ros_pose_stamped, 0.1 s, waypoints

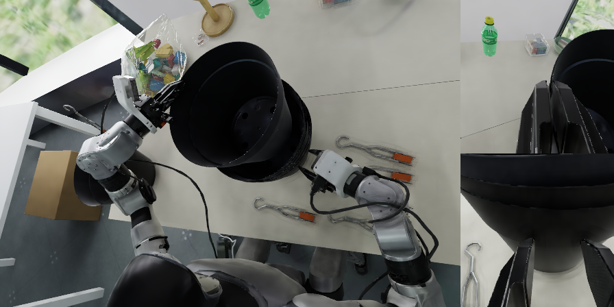R 279 -89 135, 43 85 -31, 89 -46 -1, 35. L 387 138 332, 84 -45 -30, -38 -89 26, 3. Camera 155 -204 718, 20 46 -87, 13 -89 -44
right_pose: {position: {x: 0.2785, y: -0.0890, z: 0.1350}, orientation: {x: -0.691, y: -0.420, z: -0.500, w: 0.309}}
right_gripper: {position: 0.0349}
left_pose: {position: {x: 0.3867, y: 0.1375, z: 0.3320}, orientation: {x: 0.803, y: -0.084, z: 0.547, w: 0.220}}
left_gripper: {position: 0.0027}

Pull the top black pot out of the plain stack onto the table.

right_pose: {position: {x: 0.2790, y: -0.0891, z: 0.1350}, orientation: {x: -0.691, y: -0.420, z: -0.501, w: 0.307}}
right_gripper: {position: 0.0344}
left_pose: {position: {x: 0.3878, y: 0.1397, z: 0.3446}, orientation: {x: 0.796, y: -0.076, z: 0.553, w: 0.234}}
left_gripper: {position: 0.0000}
